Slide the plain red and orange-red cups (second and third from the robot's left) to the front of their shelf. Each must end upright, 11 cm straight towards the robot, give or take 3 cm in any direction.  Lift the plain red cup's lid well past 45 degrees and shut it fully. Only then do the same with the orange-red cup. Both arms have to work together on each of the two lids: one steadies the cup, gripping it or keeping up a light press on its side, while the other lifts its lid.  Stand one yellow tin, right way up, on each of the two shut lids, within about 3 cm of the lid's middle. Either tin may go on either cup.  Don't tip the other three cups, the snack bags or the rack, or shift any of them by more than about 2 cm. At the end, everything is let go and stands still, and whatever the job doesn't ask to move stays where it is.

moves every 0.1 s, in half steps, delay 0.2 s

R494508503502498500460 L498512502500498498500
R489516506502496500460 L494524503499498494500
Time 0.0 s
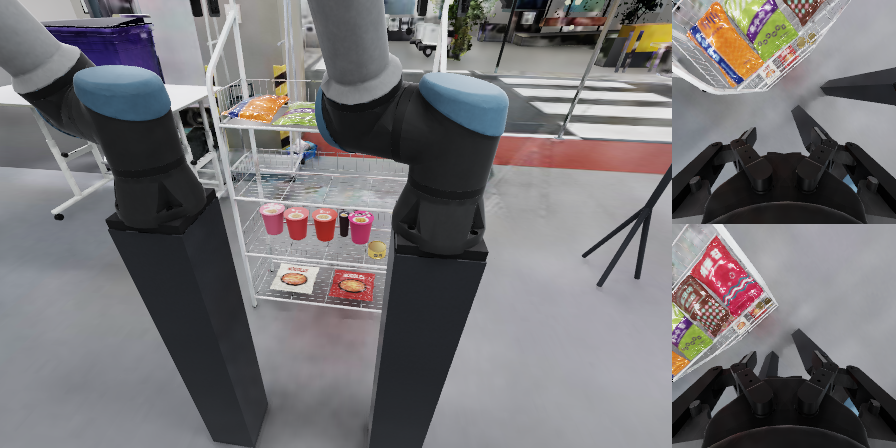C533 R555502445501600499565499424085 L431502463501600499566499425085

R485524508502496500460 L492532503499496492500
R485524506502496500460 L490534504499496492500
R485526506502496500460 L492536503499496494500
R483526507502494500460 L490538502499496494500
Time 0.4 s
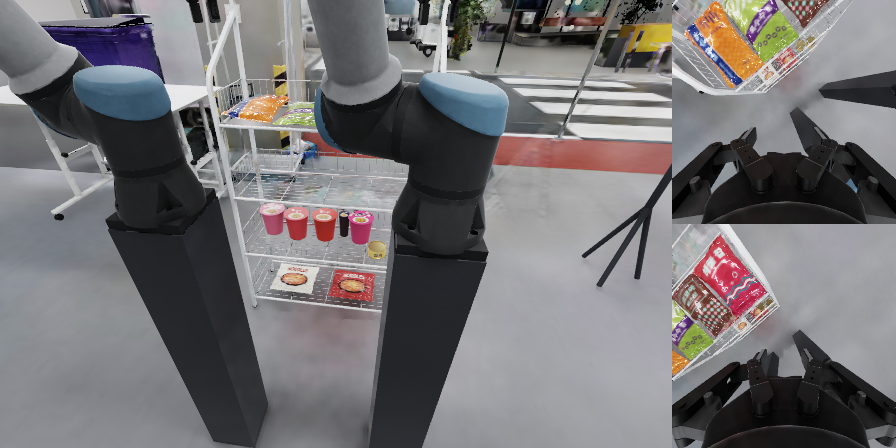C533 R553504446501600501566500425049 L430506463505600499567496426085

R483526507502494500466 L490538502499496494500
R483526507502494500481 L490536502499496492500
R483528505502496500494 L490538502499496492500
R483528507502496500500 L490538502499496492500
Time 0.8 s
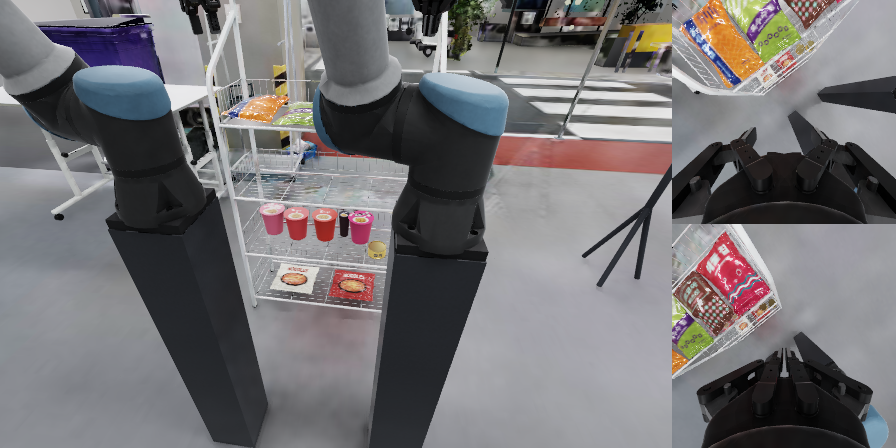C533 R551508448502600503568501427003 L429511464509600500568494427085

R483528505502496500500 L490538502499496494500
R483528507500494500500 L492538501499498494500
R483528505500494500499 L492538499497496494500
R483528507500494500499 L490538500497496492500
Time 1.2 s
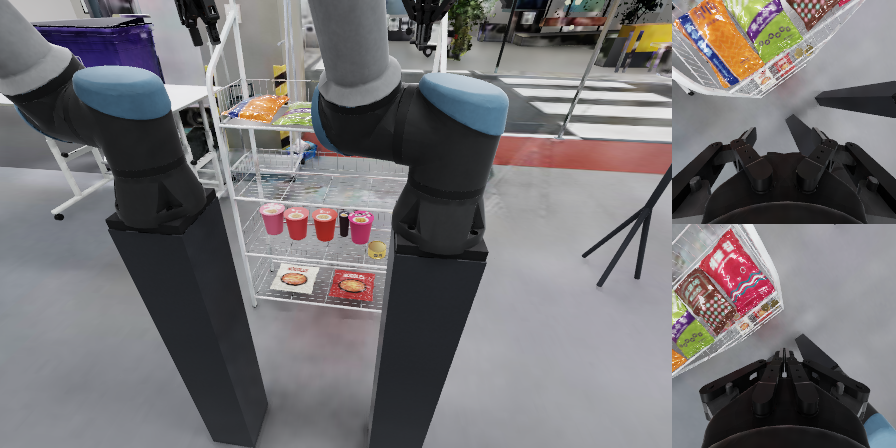C533 R548512449502600505570502429001 L427517465514599500570491429085

R483528505502496500499 L490538502499496492500
R483528505502496500499 L490538502499498492500
R483528505502496500499 L490538502499496494500
R483528505502494500499 L490536500497496494500
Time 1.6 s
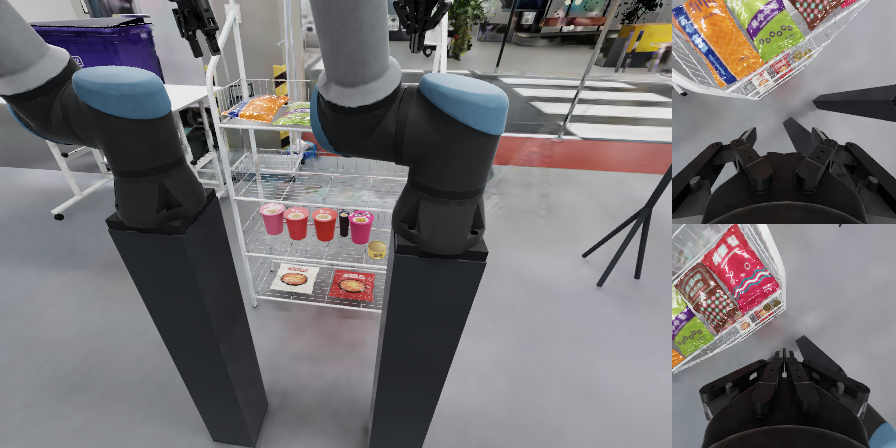C533 R545516451503600506572502431001 L426523466519598501571487430085

R483530507 L490538500499496492500
R484530504502494500499 L492538501499496492500
R484530504 L490538502499496492500
R483528505502494500499 L492538501499496494500
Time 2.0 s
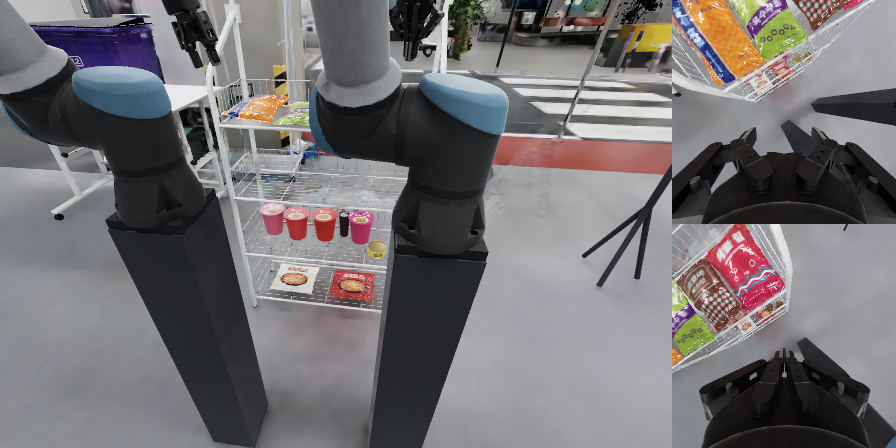C533 R543520452503600508574503433001 L425528466523597501572484432085

R483528505 L490538500499496492500
R483528505502494500499 L492538499499496492500
R484528504 L490536500497496492500
R483528505502494498499 L492536501497496494500
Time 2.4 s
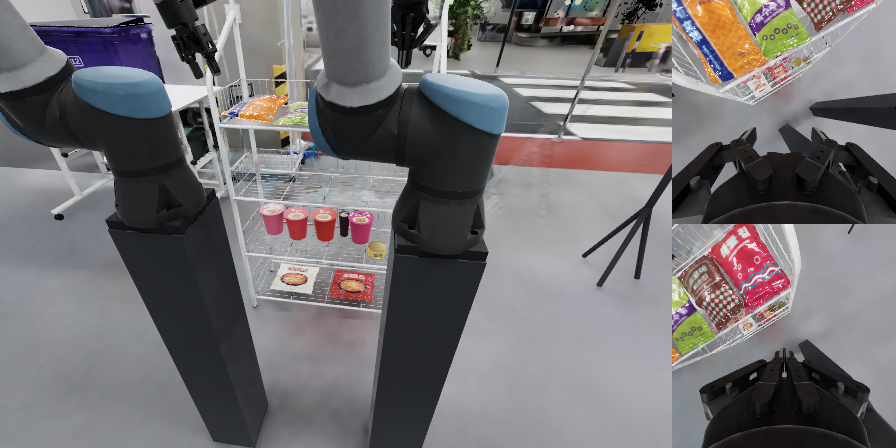C533 R540524453503599510576504435001 L423534467527596502572481434085

R483528505 L490536502497496494500
R482530503502494500499 L490538502499496494500
R484530504502494500499 L490538500499496492500
R484530502502494500499 L492538499499496492500
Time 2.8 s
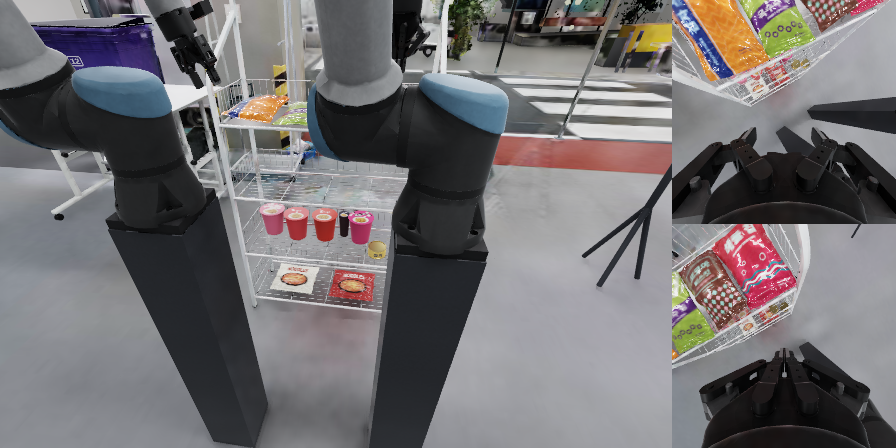C533 R538528455504599512578504437001 L422540468531595502573477436085

R483528505502496500499 L492536499499496492500
R484528502502496500499 L492536501499496494500
R484528504502494500499 L490536502499496494500
R484530502 L490538502497496494500
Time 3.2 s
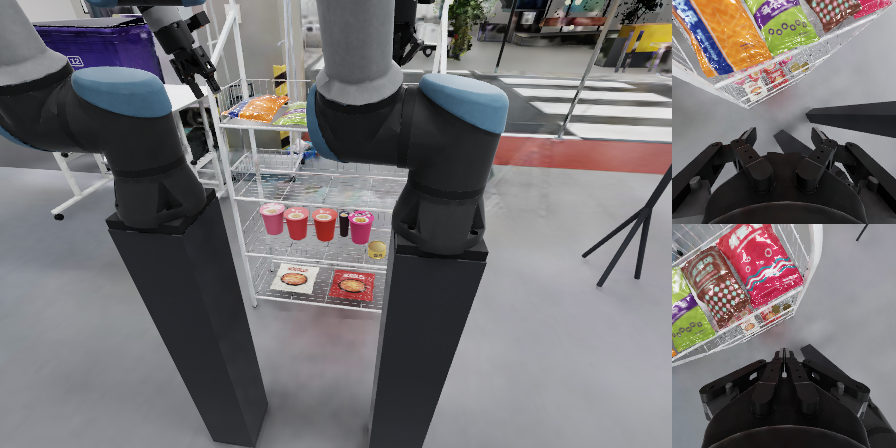C533 R535532456504599514580505440001 L421546469536593503573474437085

R483530505500494500499 L490538500497496492500
R482530503502496500499 L492538499499496492500
R484528502502494498499 L492536499499496492500
R484528502502496498499 L492536499499496494500
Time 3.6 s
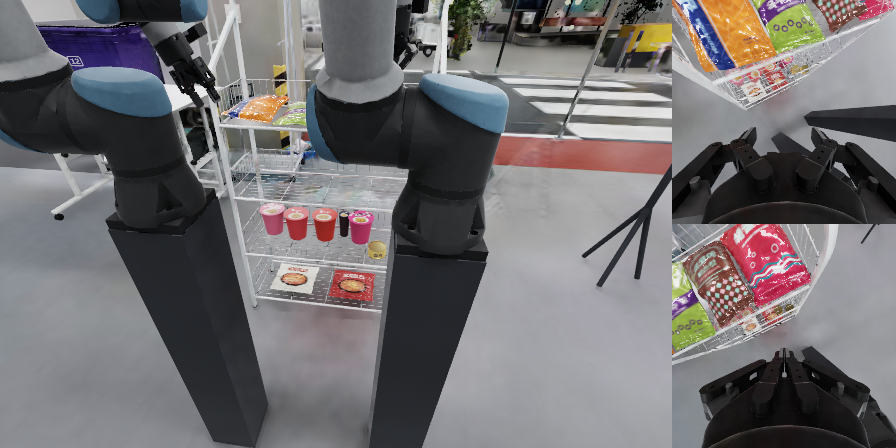C533 R533536458504599516582506442001 L419551470539592504574471439085

R484528502502494500499 L492536499499496494500
R484530502 L492536499499496494500
R484530502502494500499 L492536499499496492500
R484530502 L492536499499496492500
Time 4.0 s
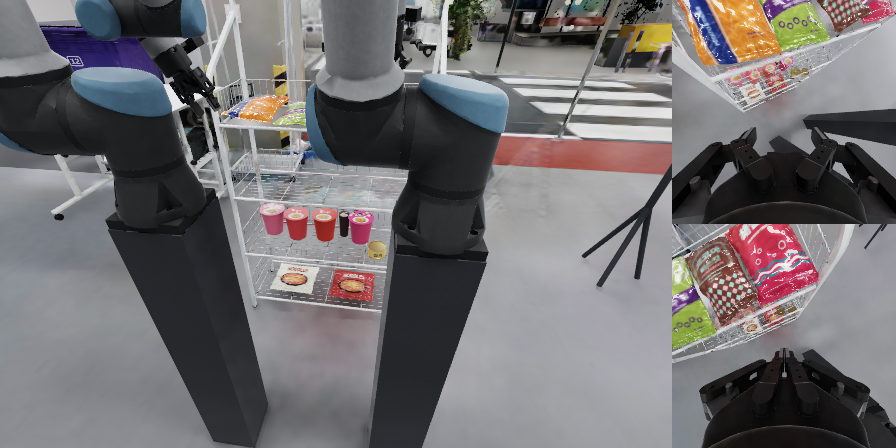C533 R530540459504598518583506445001 L418557471543590505574468441085

R484530502502494498499 L492538499499496494500
R484530502502494500499 L492536499499496494500
R484530502502494500499 L492536499499496494500
R484528502502496500499 L491536497499496492500
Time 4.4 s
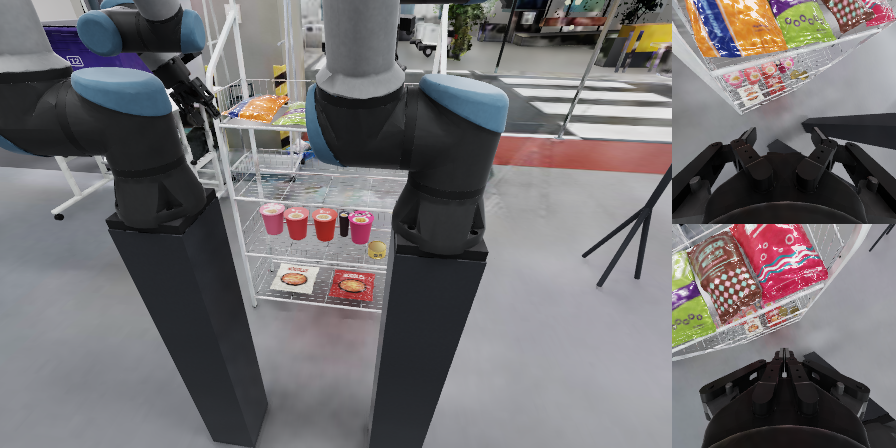C533 R528545460505598520585507448001 L417563472547588507574465443085

R484528502502496500499 L491538497499496494500
R484530500502494500499 L491536497499496494500
R484530500 L494536499499496494500
R484530500502494498499 L494534499499496492500
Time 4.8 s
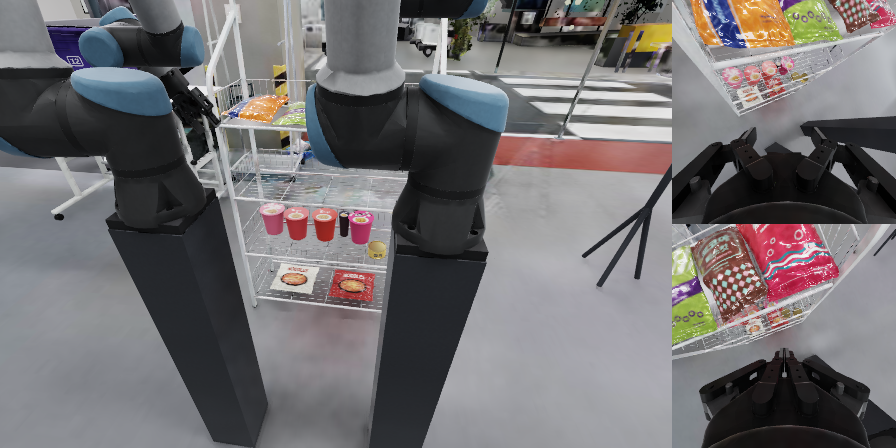C533 R525549462504597523586508450001 L415569473550586508574462444085

R484530502 L494536499499496492500
R486530500502494498499 L491536497499496494500
R486530500502496500499 L492536499499496494500
R486530500502494500499 L494536499499496494500
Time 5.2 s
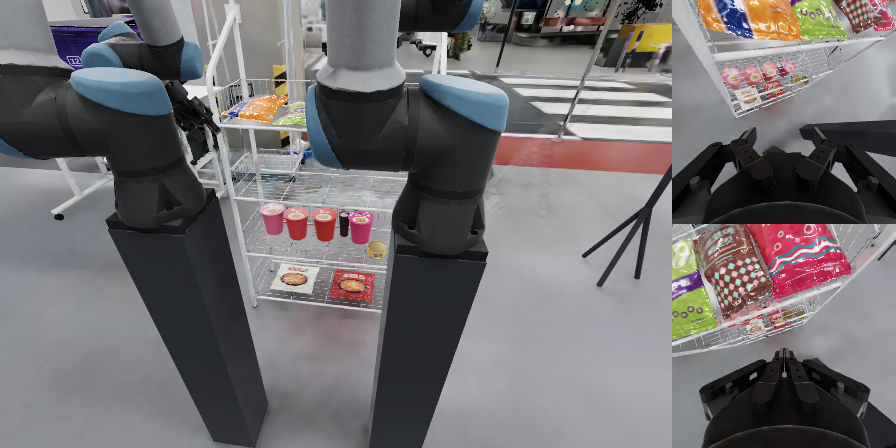C533 R523553463504597525588508453001 L414574474553584510574460446085

R484530502502494500499 L494536499499496494500
R484530502502494500499 L494534499501494494500
R484530500502496500499 L492534499501494494500
R486530498502496500499 L494534499501494494500
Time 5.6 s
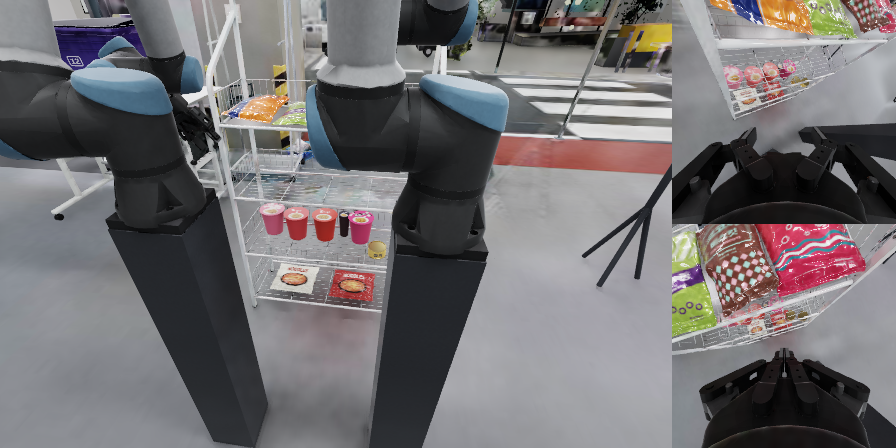C533 R520558464504596527589509456001 L413580475556582511574457448085

R484530500502494500499 L494536499499496494500
R486528500504494497499 L496534499499496494500
R484530500504494497499 L494534499499496494500
R486530498 L494534499501494494500
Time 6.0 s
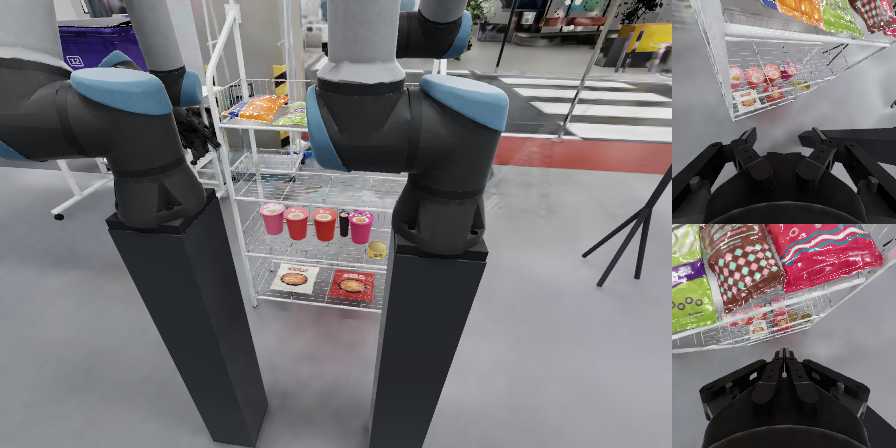C533 R518562466504595530591509459001 L412586475558580514574455449085

R486530500502496500499 L494536501501494494500
R486528500502496500499 L494534501501494494500
R486530500502494500499 L496534501501496494500
R486530498502494500499 L496534499501494494500
